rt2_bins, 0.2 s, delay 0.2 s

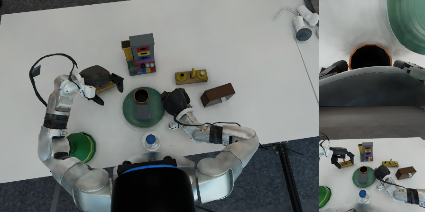R 286 -116 24, 36 -31 -88, 66 75 0, 71, tips -28 41 122, -28 125 123, -53 48 55. L 286 127 144, -53 -31 -79, 52 -85 -1, 63, tips 30 44 122, 33 123 119, 58 47 55. Camera 61 -17 725, 29 -3 -96, -10 -100 0

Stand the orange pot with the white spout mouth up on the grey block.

0 128 128 128 129 128 127 47 128 128 128 128 128 128 128 128 128 126 132 130 128 127 130 72 128 128 128 128 128 128 128 128 128
